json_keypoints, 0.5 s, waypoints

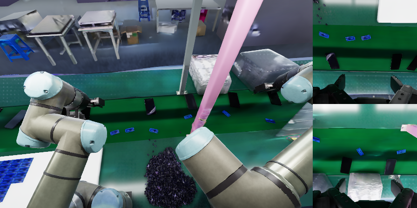R 384 -506 426, 48 -1 -88, 1 100 0, 87. L 370 343 427, 49 1 -87, -1 100 0, 87. Camera -71 65 939, 64 -4 -77, -8 -100 -2
{"right": {"points": [327.1, -504.8, 531.2, 383.7, -559.2, 425.8, 385.0, -451.9, 425.7]}, "left": {"points": [312.0, 341.8, 531.6, 369.7, 396.2, 426.8, 370.9, 289.2, 426.6]}}

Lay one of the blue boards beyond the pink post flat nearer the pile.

{"right": {"points": [435.8, -501.1, 425.7, 459.4, -516.0, 297.3, 497.5, -424.5, 338.5]}}
